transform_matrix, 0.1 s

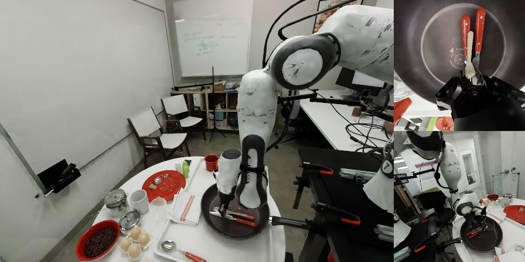R 506 -24 29, 8 -4 -100, 11 99 -3, 36. Camera 400 492 712, 33 -83 -44, -94 -33 -8
matrix: -0.991 0.108 0.077 0.506 0.105 0.994 -0.042 -0.024 -0.081 -0.033 -0.996 0.029; gripper: 0.036

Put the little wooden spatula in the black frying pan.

matrix: -0.990 0.074 0.117 0.522 0.073 0.997 -0.014 -0.016 -0.118 -0.006 -0.993 0.034; gripper: 0.000
